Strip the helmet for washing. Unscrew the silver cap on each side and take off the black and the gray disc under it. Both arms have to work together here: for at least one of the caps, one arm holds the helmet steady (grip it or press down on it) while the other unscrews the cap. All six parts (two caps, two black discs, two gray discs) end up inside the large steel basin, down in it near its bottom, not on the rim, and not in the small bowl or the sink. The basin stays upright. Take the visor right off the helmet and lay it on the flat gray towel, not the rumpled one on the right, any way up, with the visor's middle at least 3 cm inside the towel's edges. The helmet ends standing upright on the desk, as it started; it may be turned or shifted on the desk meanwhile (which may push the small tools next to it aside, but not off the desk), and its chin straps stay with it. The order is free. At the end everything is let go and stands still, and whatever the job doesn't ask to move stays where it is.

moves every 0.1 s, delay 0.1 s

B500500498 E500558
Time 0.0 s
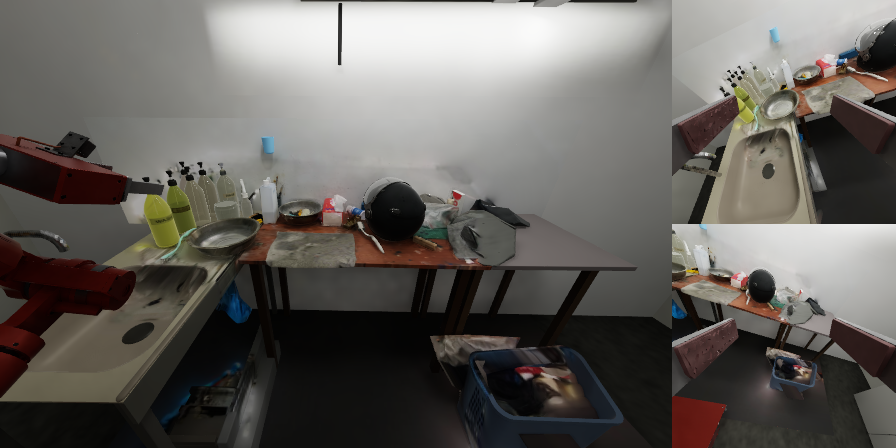C526 R621529282502535593595472509094e668547203 L406528356502537593594530486094e394556318 E500528

L502500500 E500558
L502500500 E500521
hold
hold
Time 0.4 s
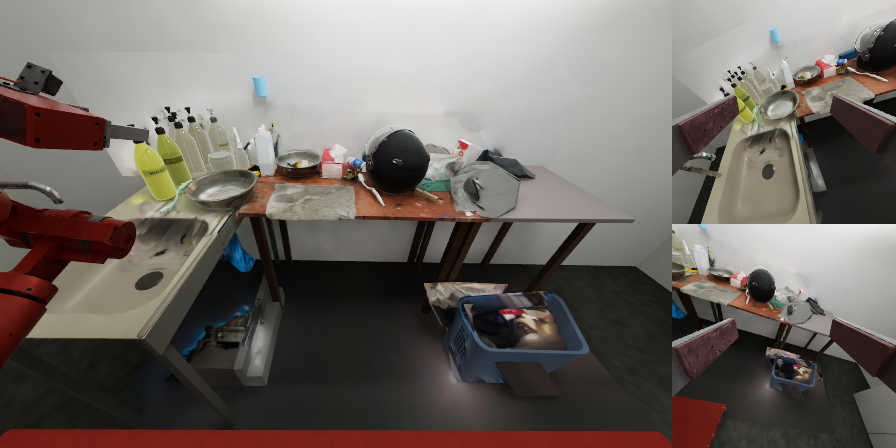C537 R622528284502536593595472509094e669545205 L408527358502537593594530486094e395554320 E500538

R500494500e500494500 L502493500e501493500
R500487500e500487500 L501486500e501486500
R500484500e501483500 L501484500e500484500
R500484500e502482499 L501484500e500484501
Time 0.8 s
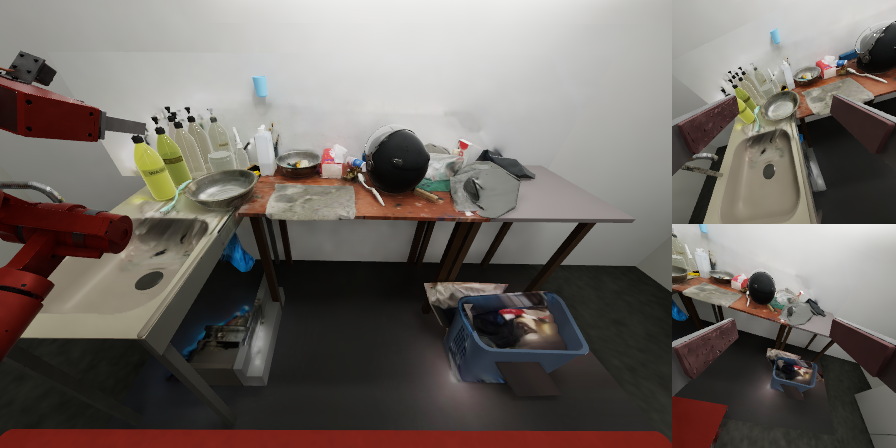C537 R622524284501535594596473509094e669543205 L408523358502537593594530486094e395551320 E500538

R500485500e503481499 L500483500e500483501
R500482500e503480499 L500481500e500480501
R500482500e502480498 L501482500e500481501
R500489501e503486498 L501488500e500487501
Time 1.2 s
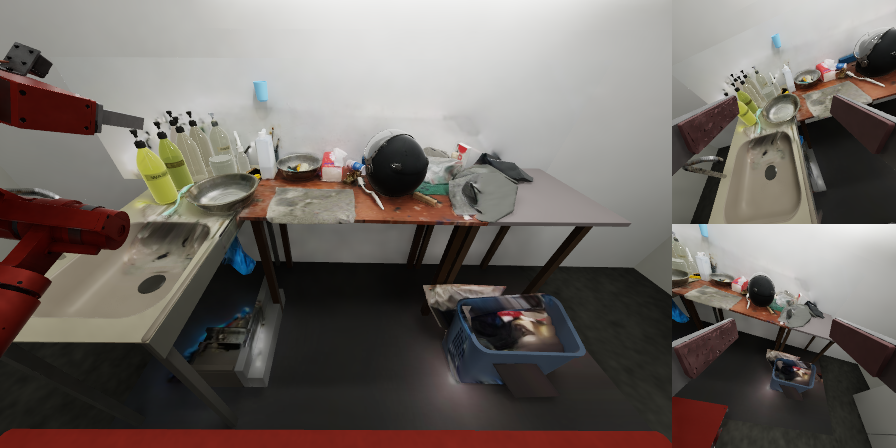C538 R620520283501535594596472509094e667539204 L405519356502537593594530486094e393547317 E500538

R500494500e503491498 L500494500e500493501
Re503496499 Le501498501
Re503497499 Le501499502
Re503497498 Le500499501
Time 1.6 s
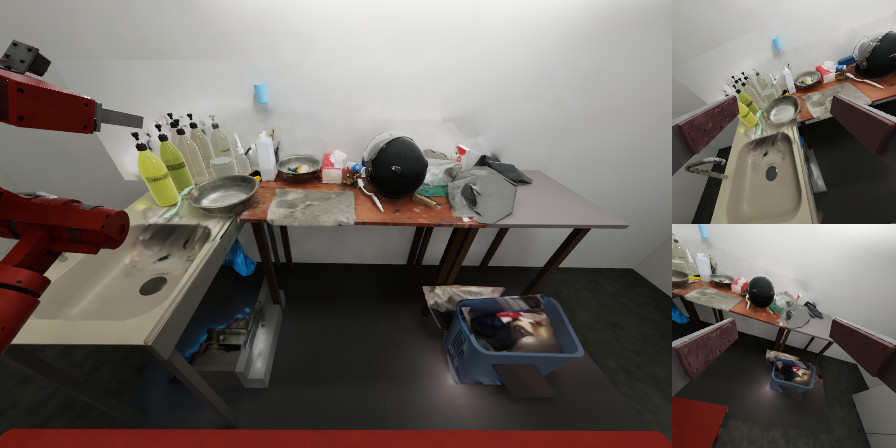C538 R624521288500535594596472510094e672540210 L409520359501537593594530487094e397548321 E500538

Re503497498 Le500499501
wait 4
B505498501
B510497503
B514496504
B517495504
B518494504
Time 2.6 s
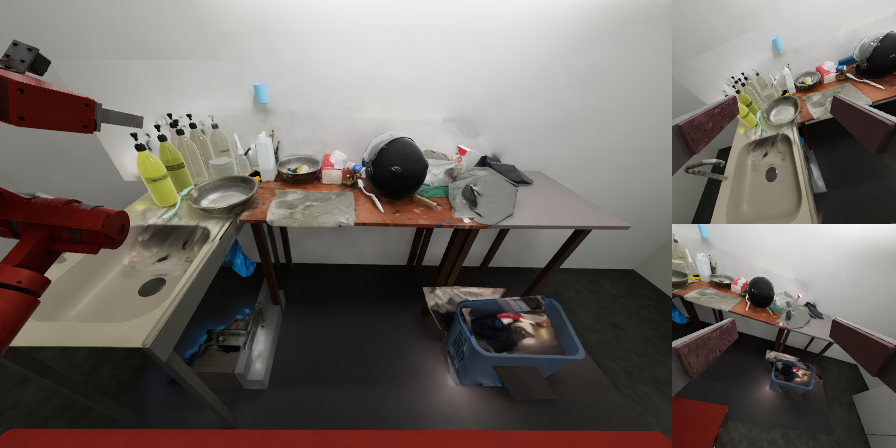C538 R621520286500535594596472510094e668539208 L405519357501537593594530487094e393547319 E500538

B518494504
B519494504
B519494505
B519494505
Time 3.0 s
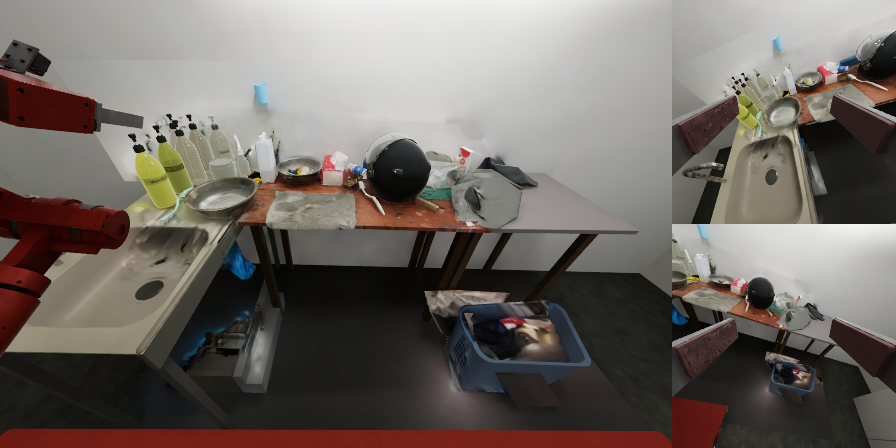C538 R619525284501535594596472510094e666544206 L404524356501537593594530487094e391552317 E500538

B518494505
B518494505
B518494505
B518494504
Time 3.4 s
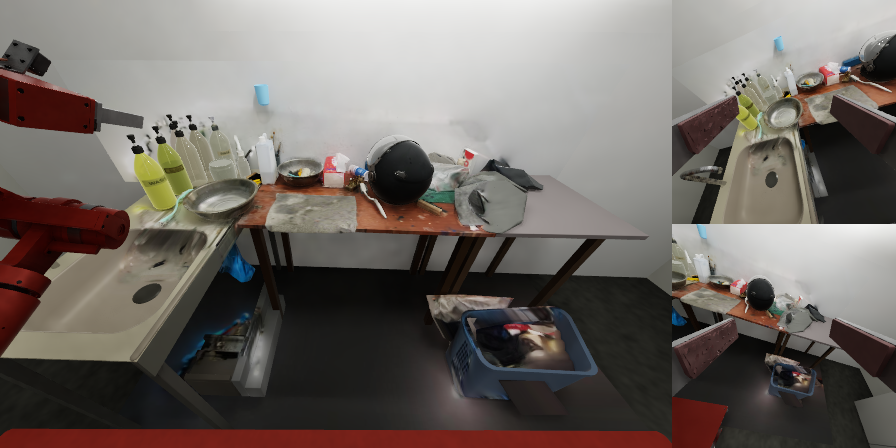C537 R620521281501535594596472510094e667540203 L405520353501537593594530487094e392548314 E500538

B518494504
B518494504
B518494505
B518494505
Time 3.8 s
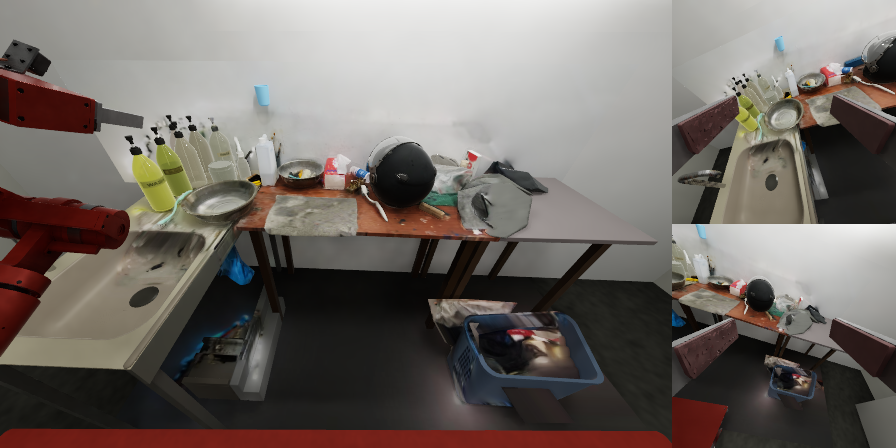C537 R621522279501535594596472510094e668540201 L407520352501537593594530487094e394549313 E500538

B518494505
B518494505
B518494504
B518494504
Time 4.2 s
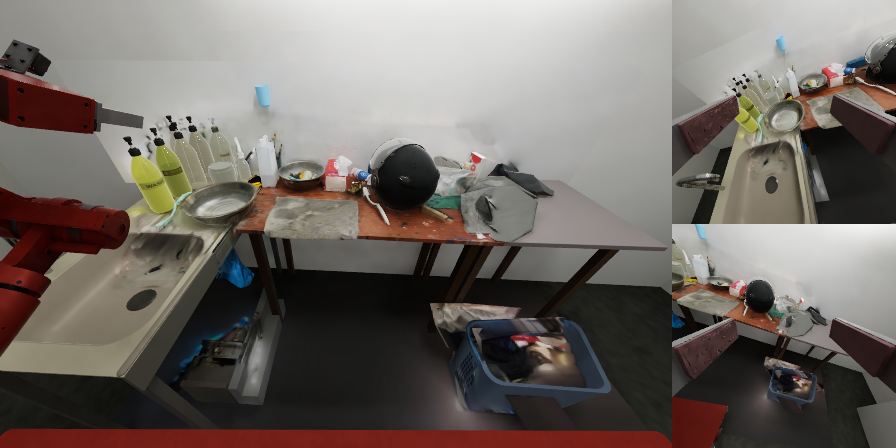C537 R620520289500535594596472510094e667538211 L405519360501537593594530487094e392547321 E500538

B519494505
B519494505
B519494505
B518494504
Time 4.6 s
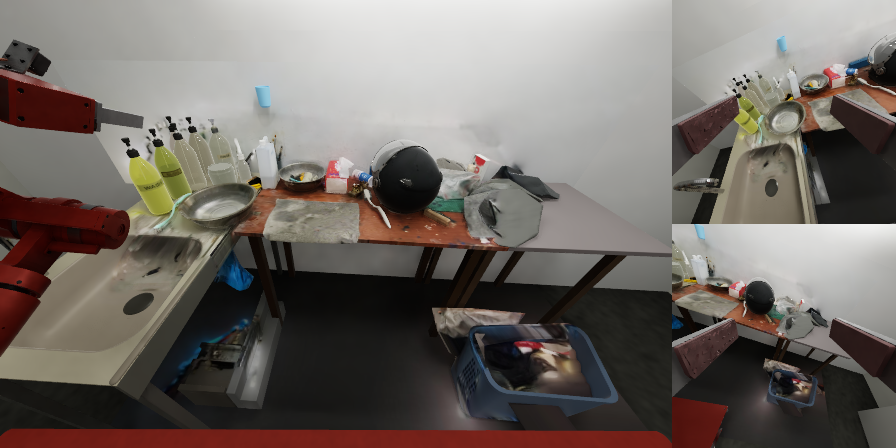C537 R624520281500535594596472510094e671538203 L409518353501537593594530487094e396547314 E500538

B518494504
B518494505
B518494505
B518494505
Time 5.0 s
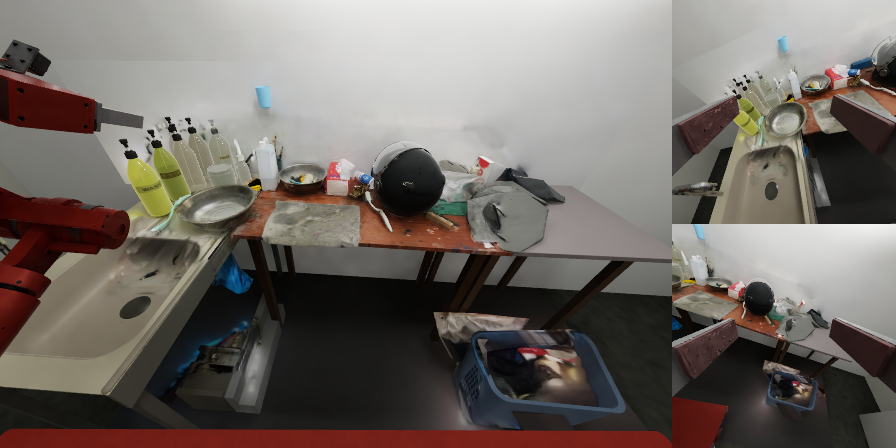C537 R622522279500535594595472511094e670540201 L407521349500537593594530488094e395549310 E500538

B518494504
B518494504
B518494505
B518494505
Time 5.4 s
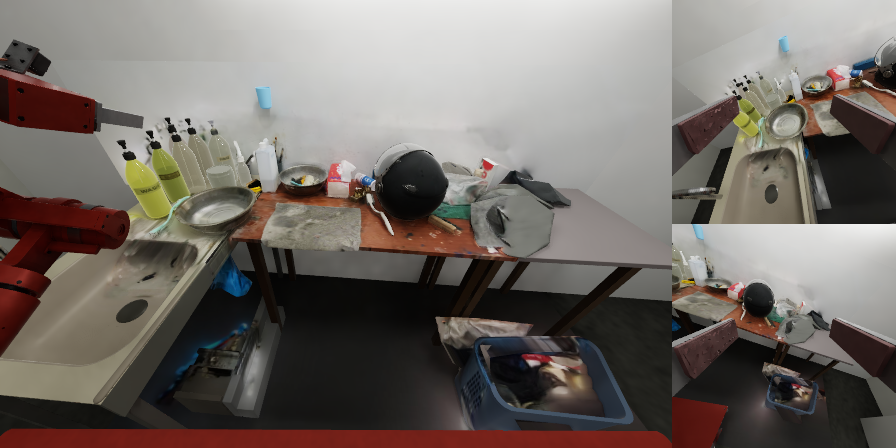C538 R621525282500535594596472510094e668543204 L405523353501537593594530487094e393552315 E500538

B518494505
B518494504
B518494504
B518494505
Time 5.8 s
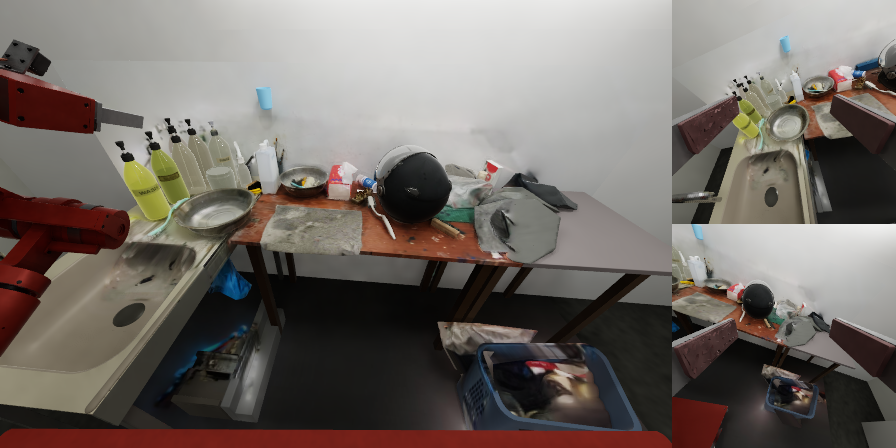C537 R620524284499535594595472512094e669543207 L404523352499537593595530489094e392551313 E500538

B518494505
B518494505
B519494504
B519494504
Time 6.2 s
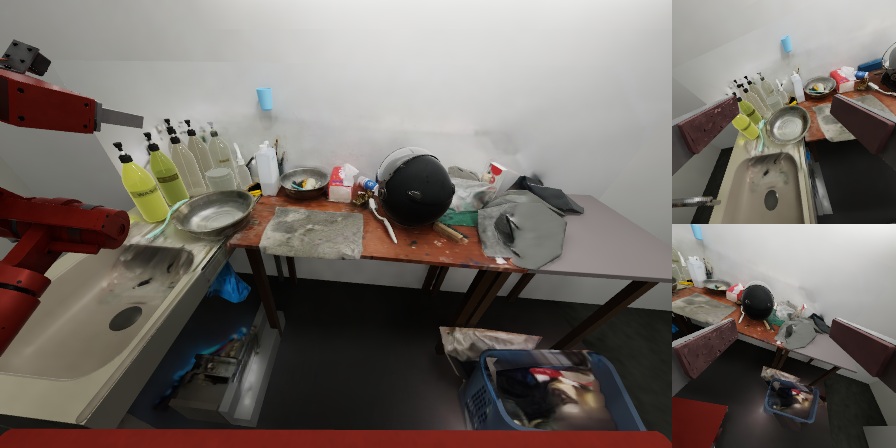C538 R623524284500535594596472510094e670542206 L408523356501537593594530487094e396551317 E500538

B519494504
B518494505
B518494505
B518494505
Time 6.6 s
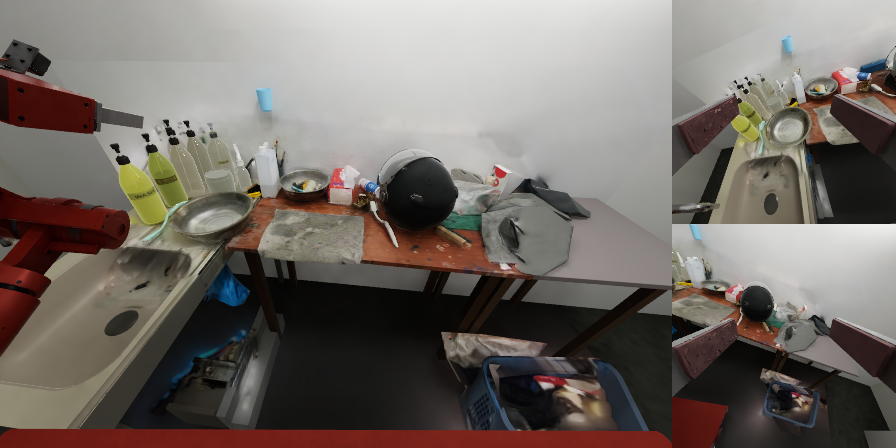C537 R621523283500535594596472510094e669542206 L406522354501537593594530487094e394550316 E500538

B518494505
B518494504
B518494504
B518494504
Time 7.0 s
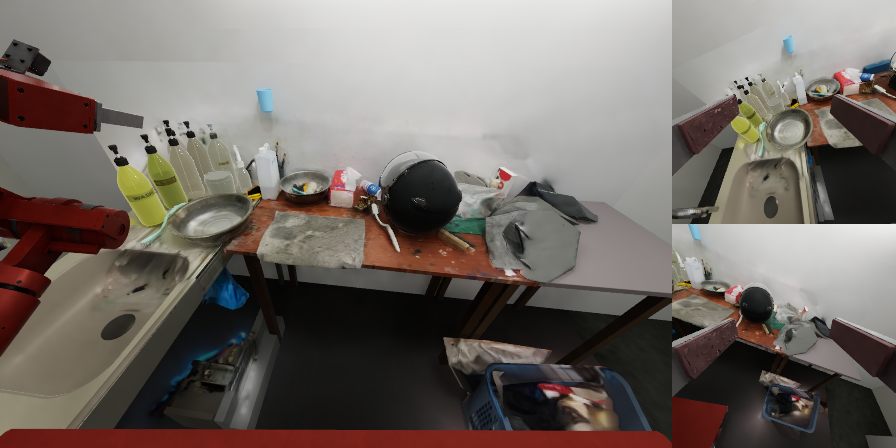C537 R626522283500535594596472510094e674541205 L411521355501537593594530487094e399549316 E500538

B518494505
B518494505
B518494505
B518494505
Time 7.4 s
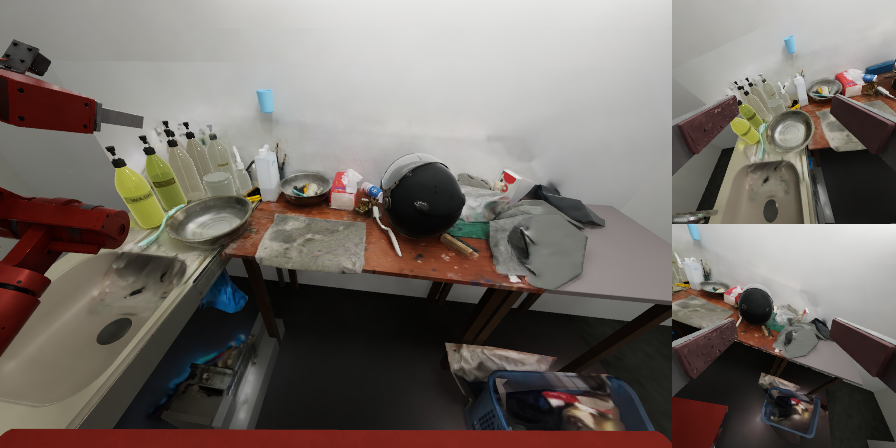C537 R623522285500535594596472510094e670541207 L407521356501537593594530487094e395549318 E500538

B518494504
B518494504
B518494504
B518494505
